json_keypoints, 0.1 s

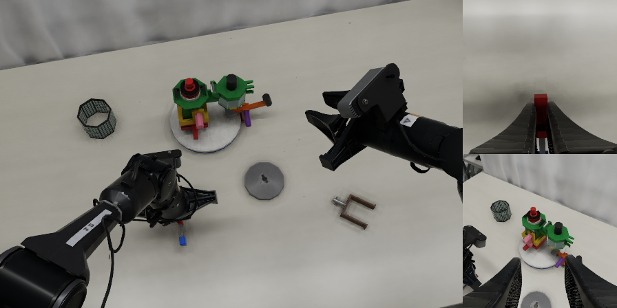R 341 -169 345, 65 57 -50, 65 -76 0, 33. L 311 68 46, 3 -11 -99, 1 -99 11, 9. Camera -6 9 986, 42 -5 -91, -13 -99 0
{"right": {"points": [262.3, -237.4, 405.5, 323.6, -149.5, 345.4, 358.0, -189.3, 345.3]}, "left": {"points": [307.6, 80.6, 165.1, 311.3, 53.5, 47.3, 310.9, 82.1, 44.3]}}

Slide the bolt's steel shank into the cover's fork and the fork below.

{"right": {"points": [262.2, -237.3, 405.2, 323.5, -149.4, 345.2, 358.0, -189.3, 345.1]}, "left": {"points": [321.1, 34.3, 177.2, 341.5, -11.7, 67.8, 344.1, 7.3, 62.1]}}
